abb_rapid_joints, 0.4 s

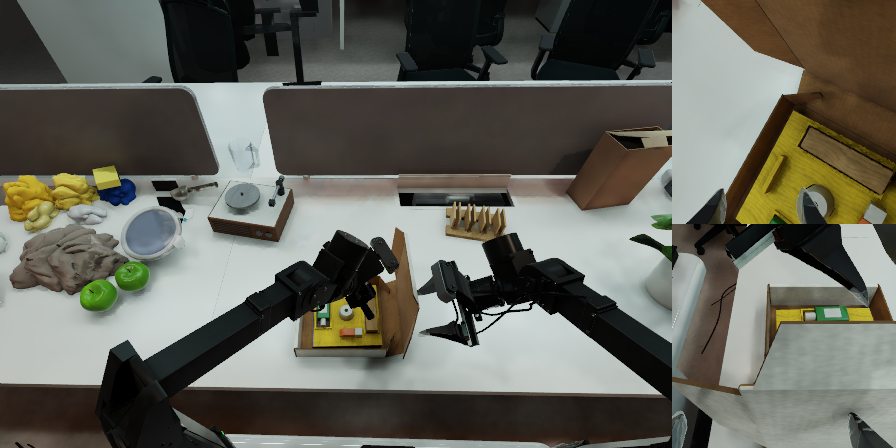R joints 18 83 62 -45 -53 -60, 253 -76 199, -2 84 -54, 100 1 -1, 79. L joints -41 86 71 -31 -9 28, 336 46 191, 57 -34 -75, -78 -50 -37, 34. Camera -66 76 819, 66 3 -75, 2 -100 -2
T_ROB_R: MoveAbsJ [17.7,83.1,62.0,-45.3,-52.5,-59.8], vmax, fine, tool0;
T_ROB_R: g_MoveTo 79.3;
T_ROB_L: MoveAbsJ [-41.4,86.0,70.6,-30.8,-8.8,27.7], vmax, fine, tool0;
T_ROB_L: g_MoveTo 33.8;

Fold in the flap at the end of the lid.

T_ROB_R: g_MoveTo 79.7;
T_ROB_L: MoveAbsJ [-41.7,85.0,71.9,-29.1,-6.2,8.7], vmax, fine, tool0;
T_ROB_L: g_MoveTo 33.5;
